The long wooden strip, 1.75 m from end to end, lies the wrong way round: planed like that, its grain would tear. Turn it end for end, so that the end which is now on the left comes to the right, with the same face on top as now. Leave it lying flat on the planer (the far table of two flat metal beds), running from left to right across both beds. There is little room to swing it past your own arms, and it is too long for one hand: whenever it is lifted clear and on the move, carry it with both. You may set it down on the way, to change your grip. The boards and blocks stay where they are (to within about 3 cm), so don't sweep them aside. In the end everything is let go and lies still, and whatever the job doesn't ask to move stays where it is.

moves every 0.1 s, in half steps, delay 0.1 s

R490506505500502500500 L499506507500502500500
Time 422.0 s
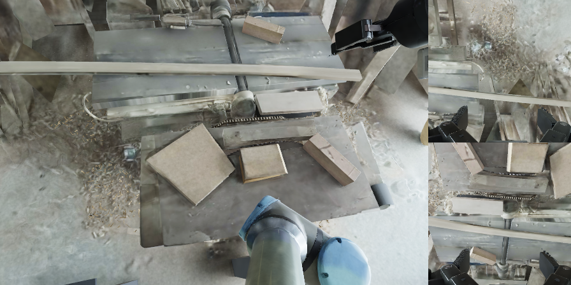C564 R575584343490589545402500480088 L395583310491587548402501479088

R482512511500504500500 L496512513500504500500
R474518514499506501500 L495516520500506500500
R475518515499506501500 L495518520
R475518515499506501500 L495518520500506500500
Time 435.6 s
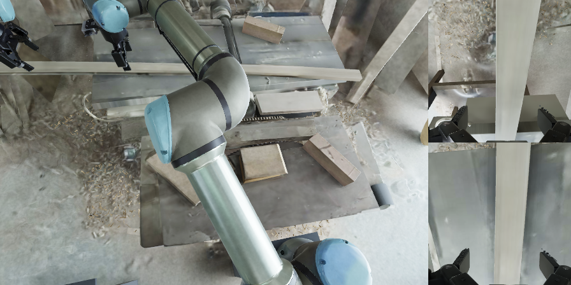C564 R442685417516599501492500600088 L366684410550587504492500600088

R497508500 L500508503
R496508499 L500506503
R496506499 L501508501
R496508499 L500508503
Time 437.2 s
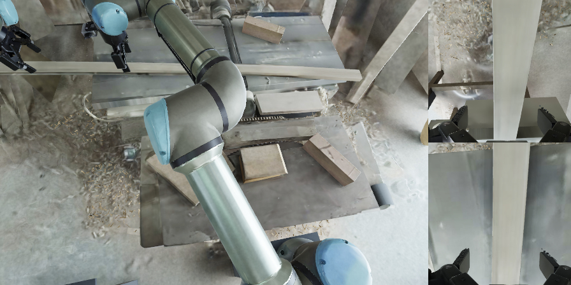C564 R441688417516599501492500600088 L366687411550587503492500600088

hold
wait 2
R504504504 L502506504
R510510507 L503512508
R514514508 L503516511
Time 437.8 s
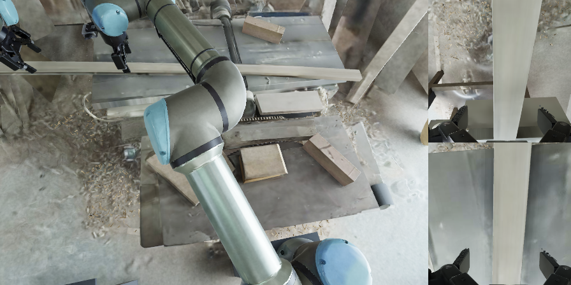C564 R441689417516599501492500600088 L367688412550587503492500600088

R514512508 L505514510
R512508508 L503512508
R509510505 L503512506
R507510504 L502514504
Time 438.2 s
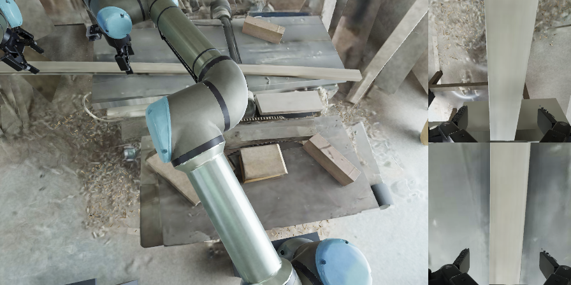C564 R443692418516599501492500600088 L367690413550587503492501600088

R503508503 L500514503
R503508503500502500500 L501514501
R503510503 L501512501
R504512501 L501508501
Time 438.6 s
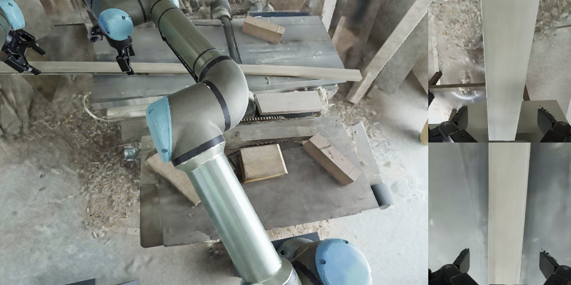C564 R443693419516599501493500600088 L367692413550587504492500600088

R503512503 L500510500500502500500
R504510501 L500510500
R503508503 L500510500
R503510500 L501508501
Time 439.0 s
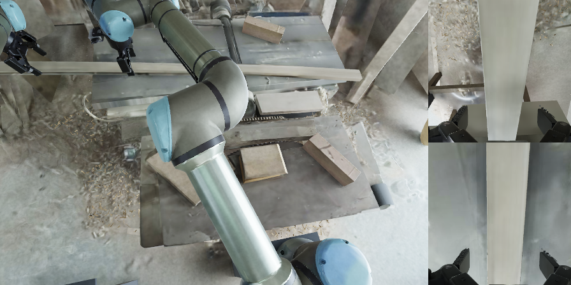C564 R444695419516599501493500600088 L367693413550587503493500600088

R501508501 L500508500
R503510500 L500508500
R503510500 L500506500
R503508500 L500508500
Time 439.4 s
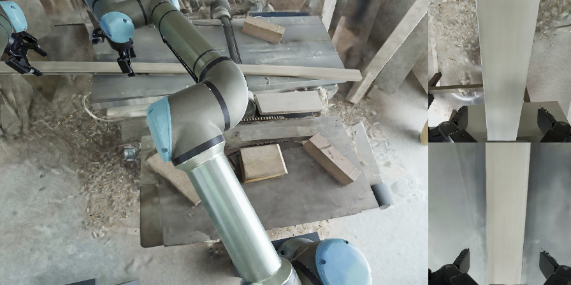C564 R444695419516599501493500600088 L368694414550587503493500600088

R503508500 L500508500
R504510501 L500508500
R504508501 L500508500
R504510501 L500508500
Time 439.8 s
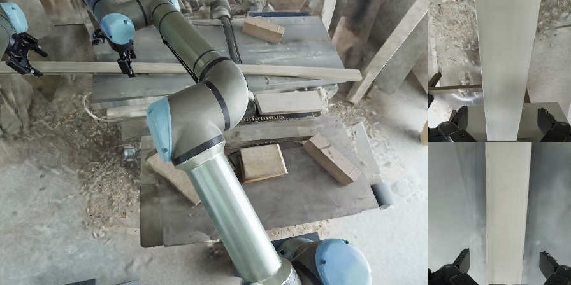C564 R444696419516599501493500600088 L368695414550587503493500600088

R503510500 L501506501
R501508501 L500504500
R503506500
R503504500
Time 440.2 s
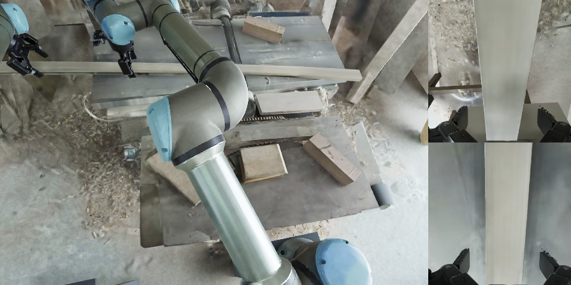C564 R444697419516599501493500600088 L368696414550587503493500600088

R503504500
hold
hold
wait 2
R500500500500500500460 L500500500500500500460
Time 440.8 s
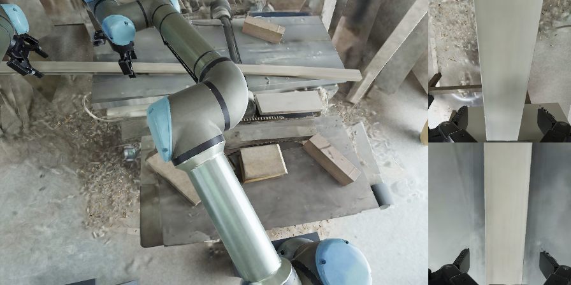C564 R444697419516599501493500600088 L368696414550587503493500600088

R500500500500500500460 L500500500500500500460
R500500500500500500460 L500500500500500500460
R500500500500500500460 L500500500500500500460
R500500500500500500460 L500500500500500500460
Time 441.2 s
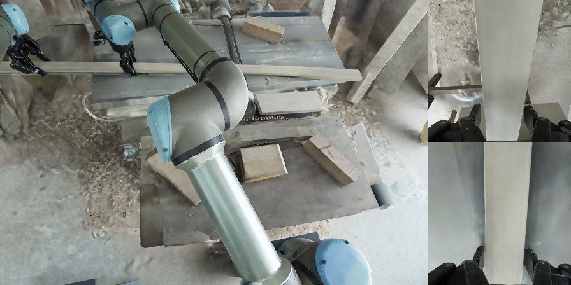C564 R444697419516599501493500600048 L368696414550587503493500600048

R500500500500502500460 L500500500500500500460
R500500500500502500460 L500500500500500500460
R500500500500500500460 L500500500500500500460
hold
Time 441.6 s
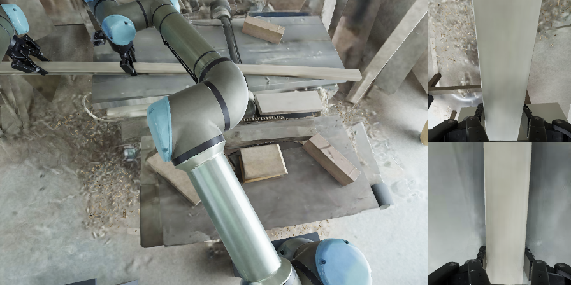C564 R444697419516599501494500600048 L368696414550587503493500600048

hold
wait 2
R503488500 L503490500
R503476500 L504478498
R506466500 L506466497
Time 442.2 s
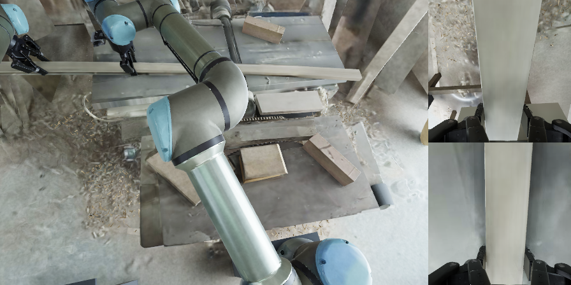C564 R444697419516599500493501600048 L368696413550587503493501600048

R506458503 L507458498
R506456503 L507460498
R506458503501498499490 L507462498500498500490
R509458505 L510464495
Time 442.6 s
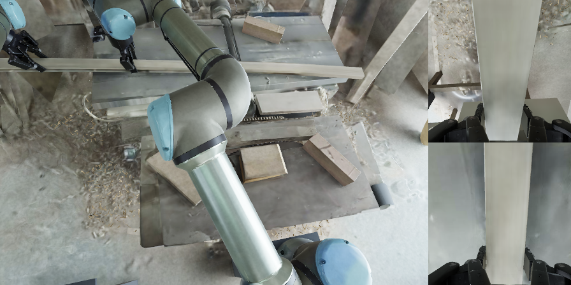C564 R445691418516599500493501600048 L369689413550587503493500600048

R512458505503496500490 L513464495500496500490
R507470504 L510474495
R504480504 L506486500
R500490503 L499494501
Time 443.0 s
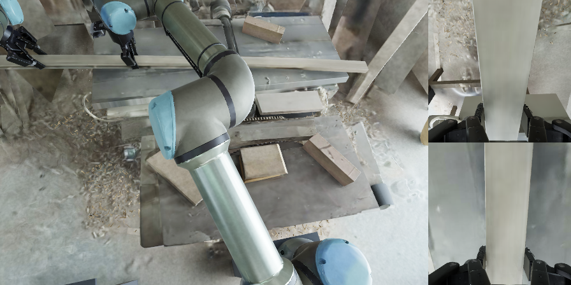C564 R447687419516599501491500600048 L370686412550587504491501600048

R499492501 L499494501
R499490501 L499494501
R500490503 L499496501
R500490503 L499496501
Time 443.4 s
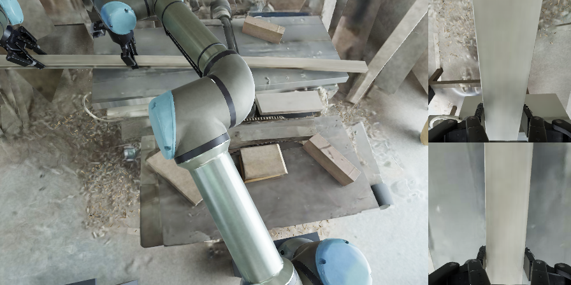C564 R447687419516599501491500600048 L370685412550587504491501600048

R499494501
hold
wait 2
R506490503 L507490496500498500490
R513482504500496500490 L514482491500496500490
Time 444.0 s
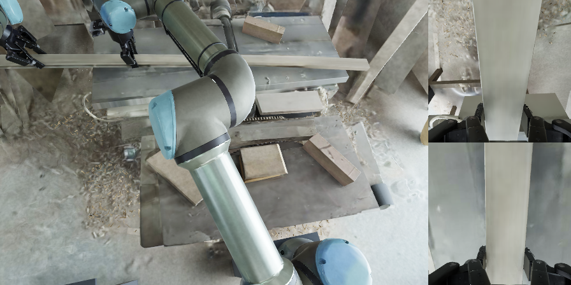C564 R447686419516599502491500600048 L370685412549587504491500600048

R517474505500494500490 L519474488500494500490
R520476505499492499490 L524476489500494500490
R517476505499494499490 L521476489500494500490
R519476504499494499490 L522476488500494500490
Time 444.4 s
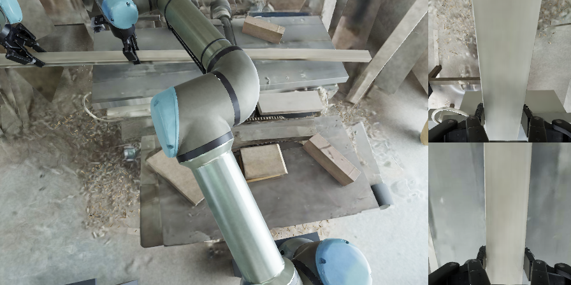C564 R450681420517599502487500599048 L374680410549587506487500599048

R519474504500494500490 L521474489501494499490
R519476504 L521476489
R519478506500494500490 L522478491500494500490
R519480506500494500490 L522478491500494500490
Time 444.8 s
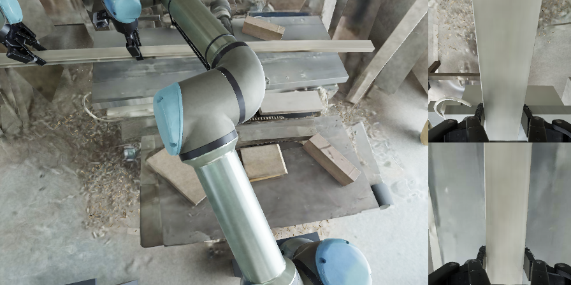C564 R452677421516599503484500599048 L377675408549587508484500599048

R520478508500492500490 L525478488500492500490
R519478506499492501490 L524478489500492500490
R519478506499492501490 L524478489500492500490
R520480505497492500490 L524478489500494500490
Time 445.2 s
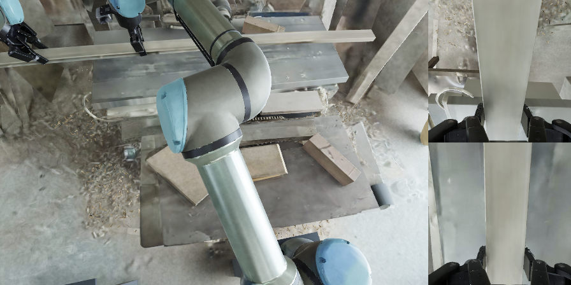C564 R456673422516599504480500598048 L381671406549587511479500598048

R517478505499492499490 L522478488500494500490
R517478505499492499490 L524478489500494500490
R519478506500494500490 L524478489500492500490
R519480506500494500490 L527480489499492499490
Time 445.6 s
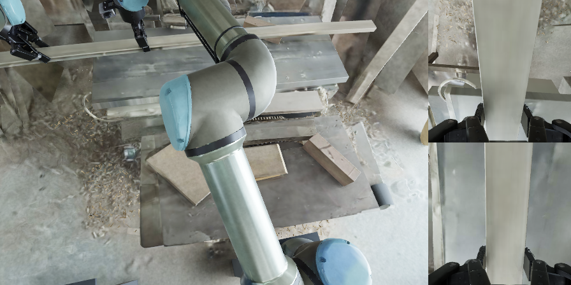C564 R459668423516599504475500597048 L384667404548587513475500597048

R517482508500492500490 L527480489499492499490
R519482509500492500490 L527480489499492499490
R519480509500492500490 L528480488500492500490
R519480506500492500490 L528480488500492500490
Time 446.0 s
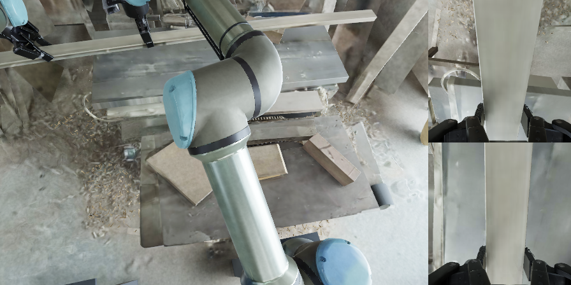C564 R462665425516599505471500596048 L389663402548587515470500596048

R517480508500492500490 L527482489500492500490
R517482508500492500490 L525482491500494500490
R517484508499492499490 L527484489500492500490
R517484508499492499490 L528484488500492500490
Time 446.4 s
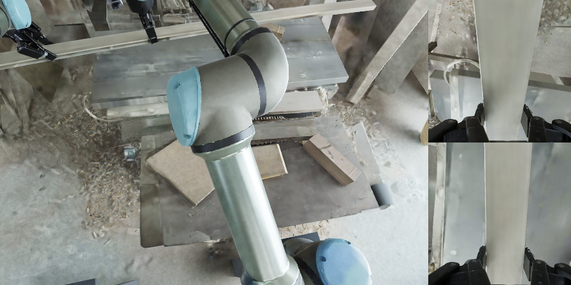C564 R465661426515599506466500594048 L393660400547587517466500594048

R519484509499490499490 L531486488500492500490
R517486511499490501490 L529484489500492500490
R517484511499490501490 L531484490500492500490
R516486509499492501490 L529484489500490500490
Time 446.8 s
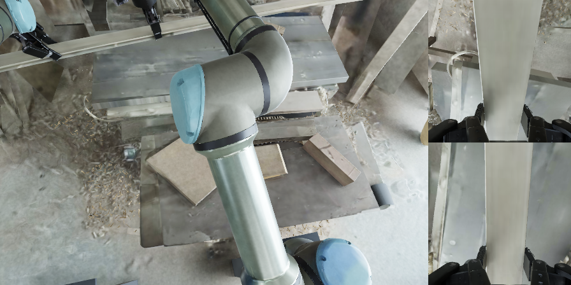C564 R468658428515599506461500592048 L398657398546587520461500592048

R517484508500492500490 L529484489500490500490
R517484508500492500490 L528484491500492500490
R517488511500490500490 L529490489499492499490
R516492512500490500490 L531492490499492499490
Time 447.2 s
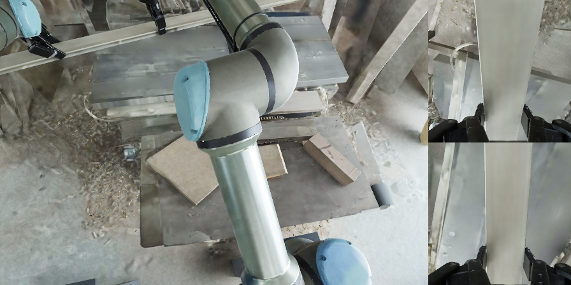C564 R471655430515599507457500590048 L402654396545587522456500590048

R517492514500488500490 L534494488500490500490
R517492514500490500490 L534492490500490500490
R516494512500488500490 L534494488500490500490
R516494512500490500490 L534494490500490500490
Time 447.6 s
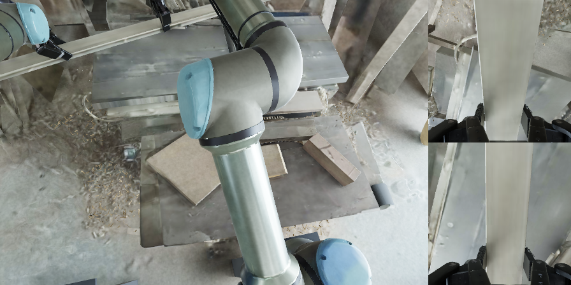C564 R475654433514599508451500587048 L408652394543587525450500587048

R516492512500488500490 L534494488500490500490
R516494512497490500490 L534494490500490500490
R513494512499490501490 L534494490500490500490
R513498512499490501490 L534498490500490500490
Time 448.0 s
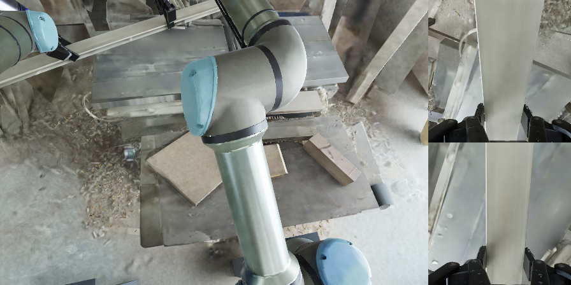C564 R477651435514599509445500584048 L413651393541587528445499583048

R513506512500488500490 L535500489499490499490
R513500512500488500490 L536498490499490499490
R513500512500488500490 L536498490500488500490
R513500512497490500490 L536500490500488500490
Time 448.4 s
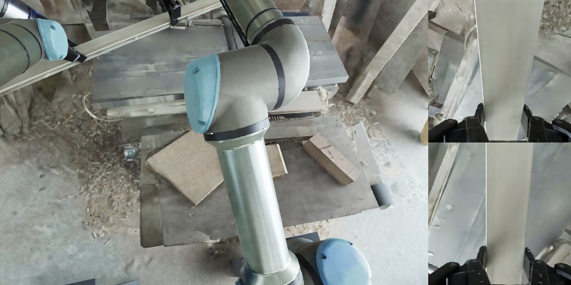C564 R480652437513599510440500580048 L419651391539587530440500580048

R513500512497490500490 L534500490500490500490
R512502511499490501490 L532500492500490500490
R512508511500488500490 L534500490500490500490
R512506511500488500490 L535500489500490500490
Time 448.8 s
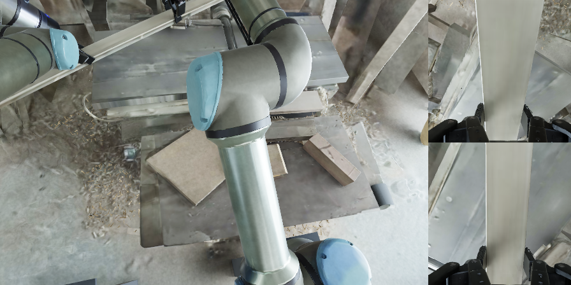C564 R483652440512599511435500576048 L424650389537587533434500575048

R510500510499488499490 L534498490500490500490
R510502510499488499490 L534500490500490500490
R510502510500488500490 L535500492499490499490
R510508510499488501490 L535502492499490499490
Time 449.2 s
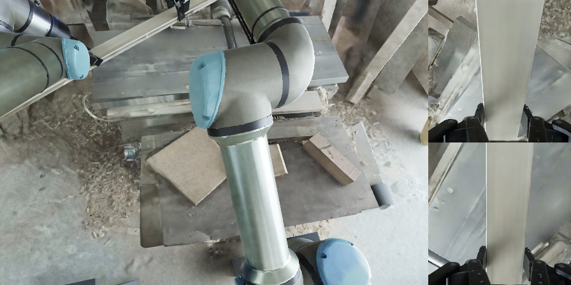C564 R485650442512599512430500571048 L430650388535587535429500571048

R510508510499490501490 L536500490500490500490
R507502510499490501490 L535500492500488500490
R507504510499490499490 L534500490500488500490
R506506511497488500490 L535500492500488500490
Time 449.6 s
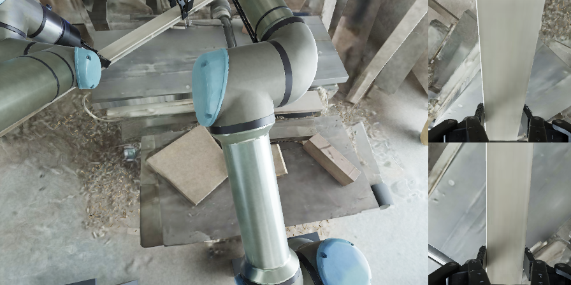C564 R487650444511599513425500567048 L436650386532587537425500566049

R505506510497488500490 L535500492500490500490
R506508508497488500490 L535500492500490500490
R506508508500488500490 L535500492501490499490
R503508508500486500490 L535500492501488499490
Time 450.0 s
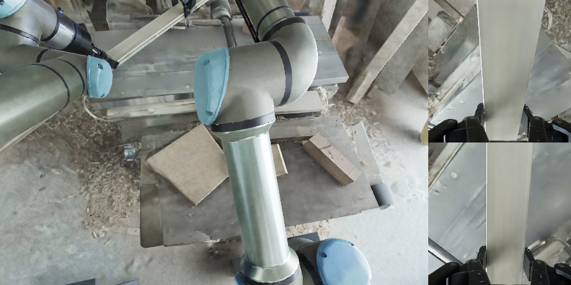C564 R488650446510599513421500561048 L441650385530587540420499560048

R505508510499486501490 L537498493500488500490
R503502508497488500490 L534498493500488500490
R502504507497488500490 L534498493500488500490
R500508506499488499490 L535500492500488500490
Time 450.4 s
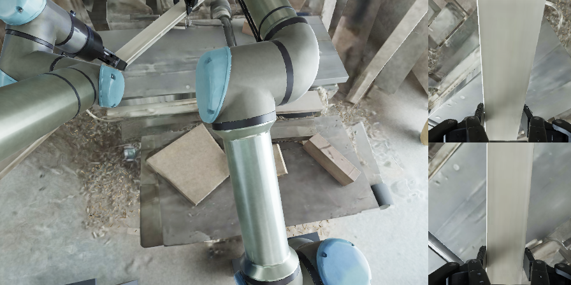C564 R489649448509599514417500555048 L447649384527587542416499554048

R502508507500486500490 L537498493500488500490
R499508507499486501490 L535498495500488500490
R500508506497486500490 L535498495501488499490
R499504507497486500490 L535498495501488499490
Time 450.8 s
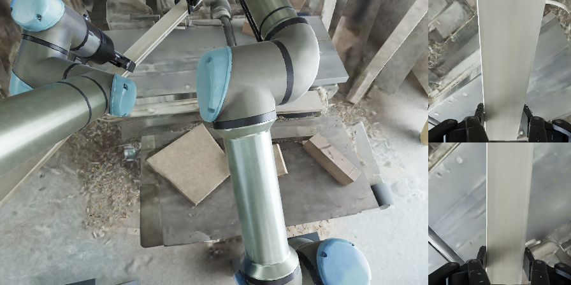C564 R490649450508599515412499548048 L453649383523587544412499548048

R499510504497486500490 L535500492501488499490
R499510504497490500490 L527498495500492500490
R494508503497490500490 L527498495500490500490
R493508502497488500490 L528498493500488500490
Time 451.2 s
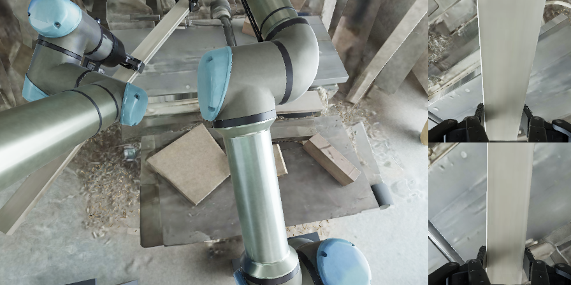C564 R491649451507599515410500543048 L457649381520587545409499542048

R492510503497484500490 L535500492500484500490
R490510502499484501490 L534500490500486500490
R490508502499484501490 L532498492500486500490
R484510496497482500490 L532500486500484500490
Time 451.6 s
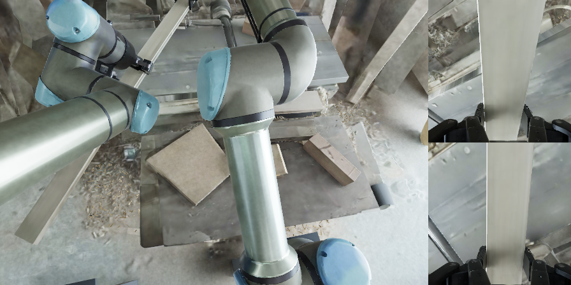C564 R490649452506599516406500534048 L463649380516587547406499534048

R477504492497480500490 L531498485501482499490
R471508490499480499490 L526502481501480499490
R468514487497482500490 L519502480501484499490
R465510484500484500490 L512502481500484500490
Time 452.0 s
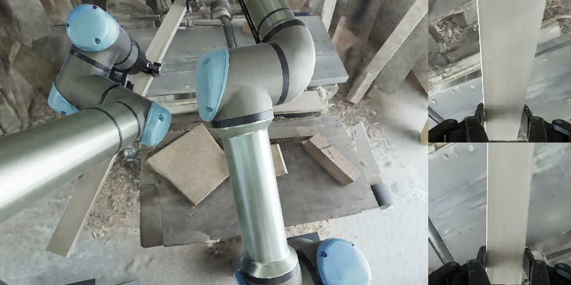C564 R486649452504599516403500523048 L468649377511587549403500523048

R464506483499486501490 L506502481500486500490
R464512480499486501490 L506506479500486500490
R464508480497488500490 L501504482500490500490
R465514479497490500490 L497508483500492500490
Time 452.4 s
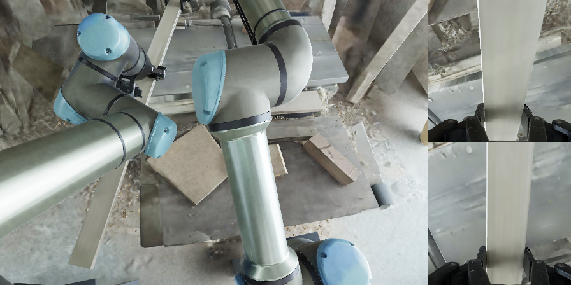C564 R481650449502599517401500516048 L469650373507587549401499515048

R465512481499492499490 L492506485500492500490
R464518480497490500490 L492510482500492500490
R464514480499490499490 L492506485501492499490
R467518480497490500490 L492508485501492499490
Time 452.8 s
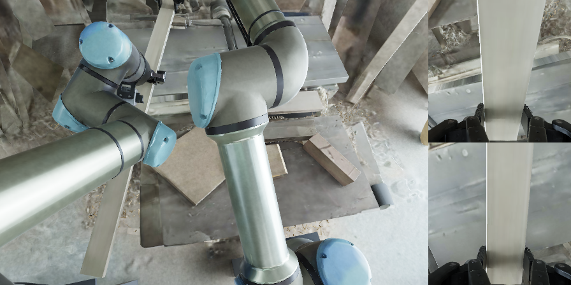C564 R476651447502599517401500511048 L467651370505587549401500510048

R467518480497492500490 L494508483501492499490
R467518480497492500490 L494508483500492500490
R467518480497492500490 L491510486500492500490
R465522481499492499490 L488512486500494500490
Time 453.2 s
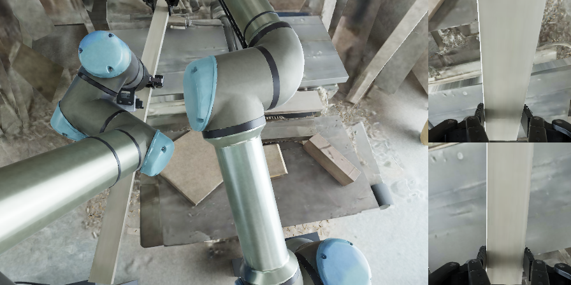C564 R470652444501599517400500506048 L465652367503587550400500505048

R467524483497492500490 L487514488500494500490
R467526483497494500490 L487512488
R468526481497494500490 L487514488500494500490
R467524483500494500490 L487512488501494501490
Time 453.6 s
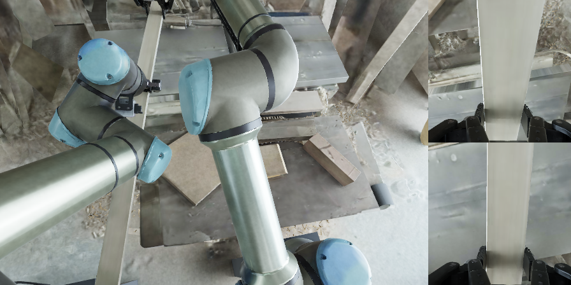C564 R465654442500599517400500503048 L463655365501587549400500503048

R465526481499494499490 L487514488500494500490
R470524483497494500490 L487512488501494499490
R470522483497494500490 L487514488
R470526483497494500490 L487516488500496500490
